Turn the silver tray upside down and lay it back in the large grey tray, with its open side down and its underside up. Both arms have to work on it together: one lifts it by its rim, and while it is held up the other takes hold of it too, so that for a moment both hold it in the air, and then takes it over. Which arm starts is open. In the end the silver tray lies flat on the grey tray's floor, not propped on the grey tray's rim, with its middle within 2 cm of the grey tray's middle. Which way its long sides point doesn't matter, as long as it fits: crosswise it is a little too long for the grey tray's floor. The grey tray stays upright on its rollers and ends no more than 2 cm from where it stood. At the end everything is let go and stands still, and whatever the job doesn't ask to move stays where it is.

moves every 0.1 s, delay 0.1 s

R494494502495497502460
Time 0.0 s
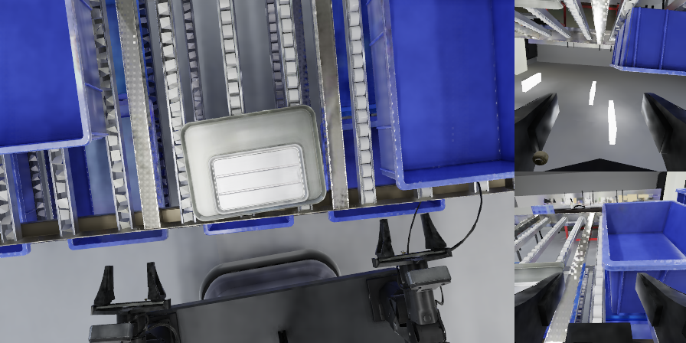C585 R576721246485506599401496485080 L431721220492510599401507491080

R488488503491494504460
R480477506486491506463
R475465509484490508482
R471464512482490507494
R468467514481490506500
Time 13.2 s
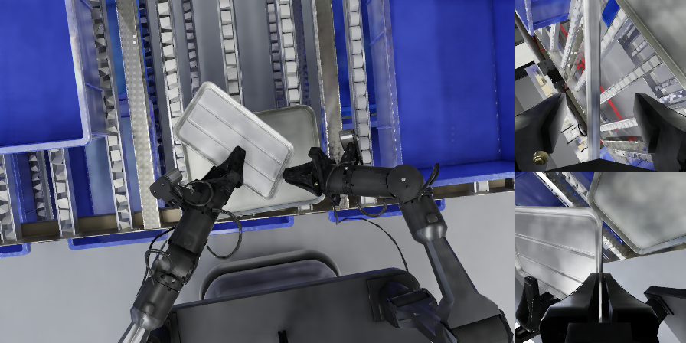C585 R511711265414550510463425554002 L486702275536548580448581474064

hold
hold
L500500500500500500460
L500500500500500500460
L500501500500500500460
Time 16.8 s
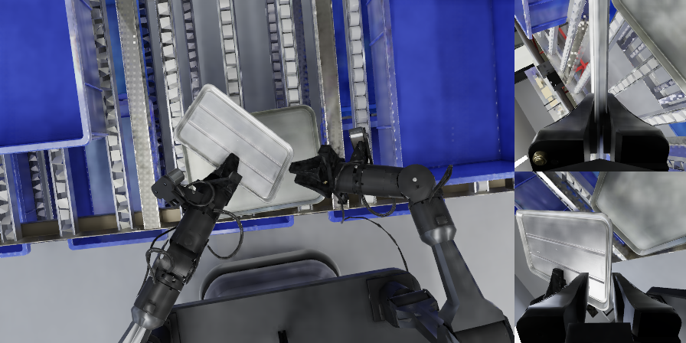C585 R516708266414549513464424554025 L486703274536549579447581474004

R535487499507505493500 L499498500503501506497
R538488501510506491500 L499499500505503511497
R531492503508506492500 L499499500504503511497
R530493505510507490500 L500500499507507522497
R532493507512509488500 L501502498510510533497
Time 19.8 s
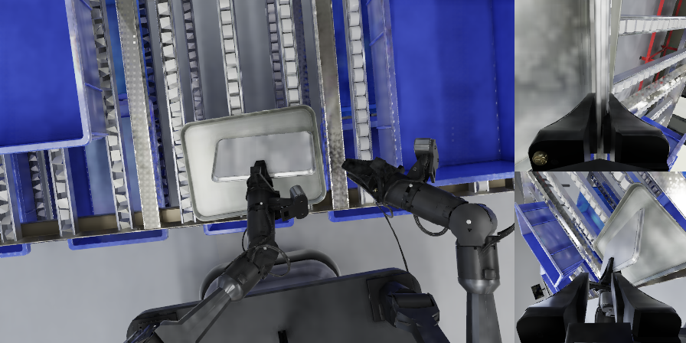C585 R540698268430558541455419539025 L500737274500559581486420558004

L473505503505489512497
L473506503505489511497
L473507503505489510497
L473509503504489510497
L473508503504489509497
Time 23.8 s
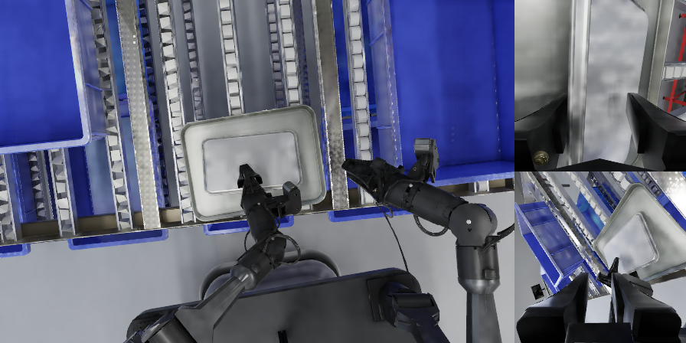C585 R540698268430559541455419539025 L491753268476571566485430570050

L515511493498497491500
L517506494500498492500
L517504494501500493500
L517503491502501493500
L519503487501501494500
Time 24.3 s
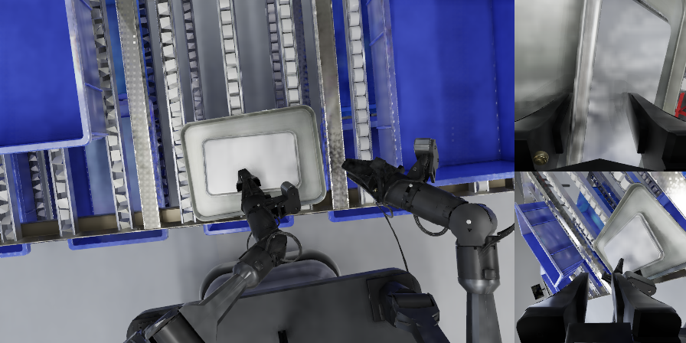C585 R540698268430559541455419539025 L490757266474574562479433571050

L519500484501502494500
L519496481501502494500
L519483478501504494500
L520470475501507494500
L521452472501510494500
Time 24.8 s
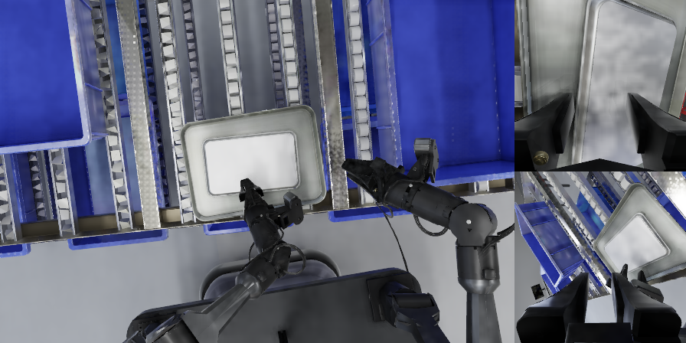C585 R540698268430559541455419539025 L492756259474574562481433572050

L521444468501512495500
L518460477501509496500
L516480487501506496500
L515493496501504495500
L516496499502503494500
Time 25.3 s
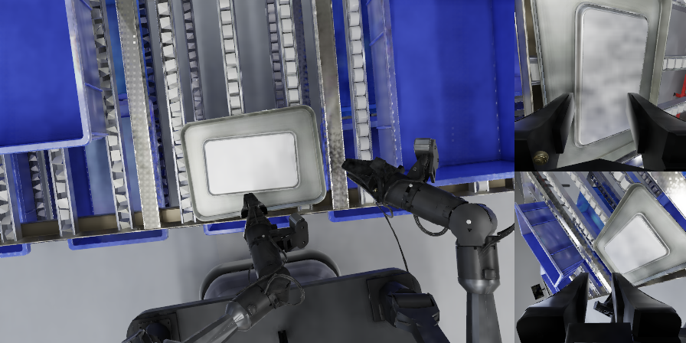C585 R540698268430559541455419539025 L494742251479574563487434574050

L517496499502503494500
L517496500502503494500
L515496500502503494500
L512496501502502495500
L508497502502501496500
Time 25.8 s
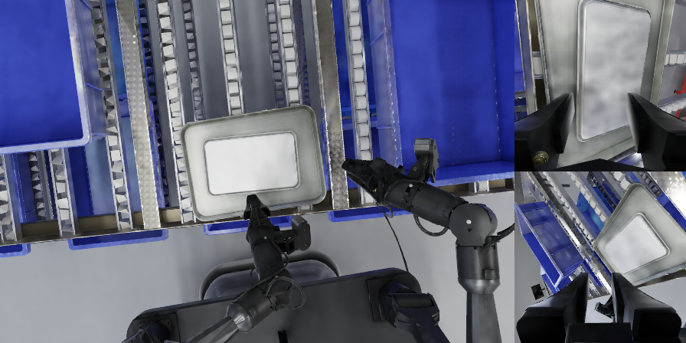C585 R540698268430559541455419539025 L496741250482575564486434574050

L505498502
L502498501
hold
hold
hold
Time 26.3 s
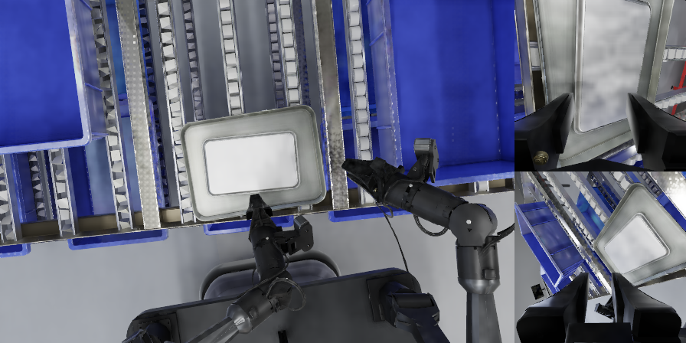C585 R540698268430559541455419539025 L498741250484574565485433573050

hold
hold
hold
hold
hold
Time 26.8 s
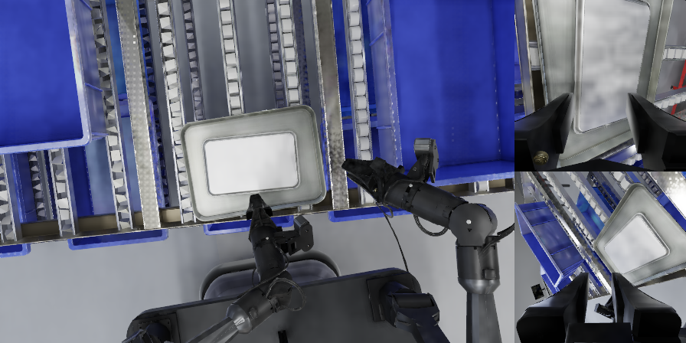C585 R540698268430559541455419539025 L498740250484574565485433573050

hold
hold
hold
hold
hold
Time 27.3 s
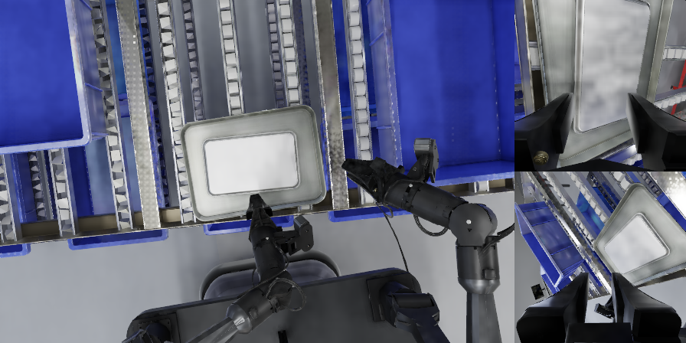C585 R540698268430559541455419539025 L498740250484574565485433573050

done
